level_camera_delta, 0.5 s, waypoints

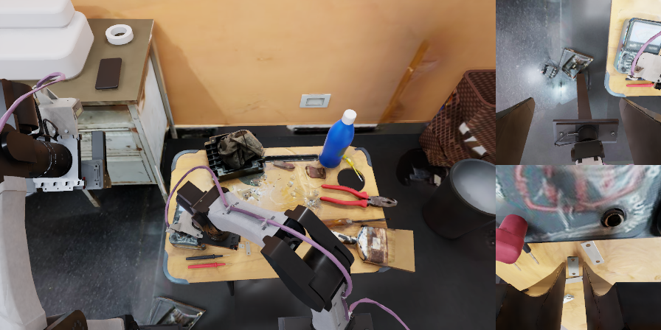R -30 834 231, 0 100 -1, 18 0 98, 17. L -311 544 270, 0 89 46, 100 -3 4, 87. Camera 847, 1 87 49, 100 -1 0

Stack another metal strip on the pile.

R499496502501500501483 L500500500
